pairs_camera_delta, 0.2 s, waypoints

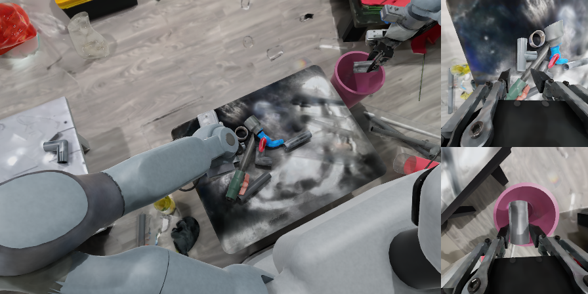R 534 -292 1059, -12 39 91, 13 -91 40, 39. L 24 22 888, 13 8 99, 94 -33 -10, 42. Camera 1215, 0 -31 -95

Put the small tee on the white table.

R: position x=+0 y=+0 z=+0 rotation rx=+0.1 ry=+0.0 rz=+0.0 grip=-11 | L: position x=+9 y=+0 z=+0 rotation rx=+0.1 ry=+0.5 rz=+0.3 grip=-1
